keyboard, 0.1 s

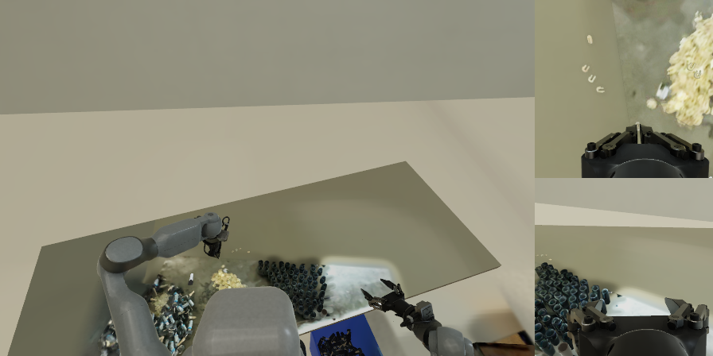R 375 997 351, -34 58 74, 91 1 41, 89. L -254 1195 556, 0 100 -1, -21 -1 -98, 7. Camera 1236, -1 75 67, 100 1 0

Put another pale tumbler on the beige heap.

L> a12 r4 s6 e1 x5
